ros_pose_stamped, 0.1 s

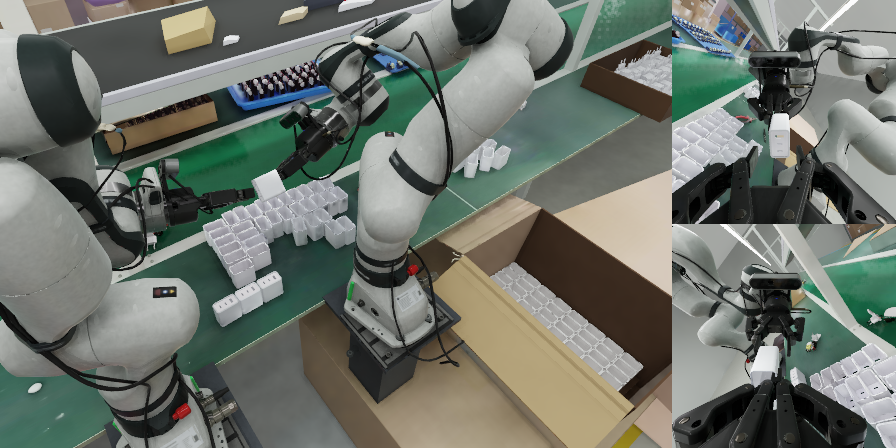R 261 -148 240, -21 94 -26, 75 -2 -67, 3. L 252 -79 246, -17 -97 -16, -74 2 67, 56. Camera -465 197 901, 57 -41 -71, -58 -81 0
right_pose: {position: {x: 0.2614, y: -0.1475, z: 0.2399}, orientation: {x: -0.691, y: -0.391, z: -0.176, w: 0.581}}
right_gripper: {position: 0.0029}
left_pose: {position: {x: 0.2523, y: -0.0789, z: 0.2464}, orientation: {x: 0.667, y: -0.365, z: 0.209, w: 0.615}}
left_gripper: {position: 0.0561}

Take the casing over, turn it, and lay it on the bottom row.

right_pose: {position: {x: 0.2614, y: -0.1474, z: 0.2402}, orientation: {x: -0.691, y: -0.392, z: -0.176, w: 0.581}}
right_gripper: {position: 0.0000}
left_pose: {position: {x: 0.2505, y: -0.0922, z: 0.2470}, orientation: {x: 0.668, y: -0.365, z: 0.207, w: 0.614}}
left_gripper: {position: 0.0562}
